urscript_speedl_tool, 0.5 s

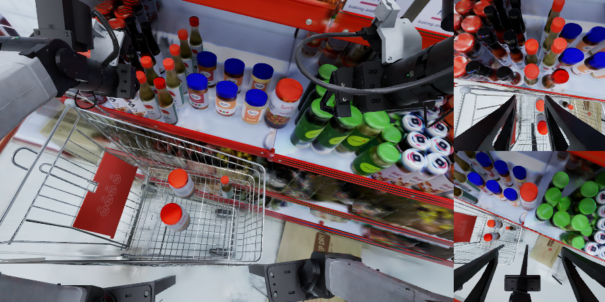R 232 272 246, -7 89 44, 99 1 14, 98. L -218 390 379, 7 77 63, 99 0 -11, 44. Camera 583, 5 88 46, 100 -6 0

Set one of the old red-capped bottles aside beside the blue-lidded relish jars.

speedl(in_tool([0.000, 0.000, 0.000, 0.00, 0.00, 0.00]), a=5) # right
rq_move(0) # right
speedl(in_tool([-0.001, 0.001, 0.013, 0.00, 0.00, 0.00]), a=5) # left
rq_move(140) # left
